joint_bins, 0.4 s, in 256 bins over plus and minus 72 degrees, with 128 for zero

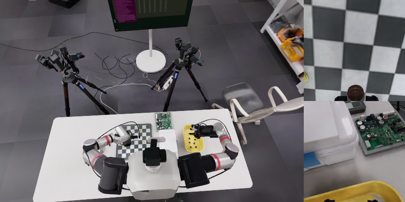R joints -23 -71 32 -66 41 -61 -24, 317 -347 171, 22 72 -66, 96 -29 0, 30. L joints -50 52 -65 -94 -126 -63 -62, 291 208 73, -1 -4 -100, -99 -13 1, 15. Camera -90 7 1497, 48 -2 -88, -6 -100 -1

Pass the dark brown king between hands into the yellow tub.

139 123 117 118 112 116 122 88 138 148 145 113 177 152 166 0
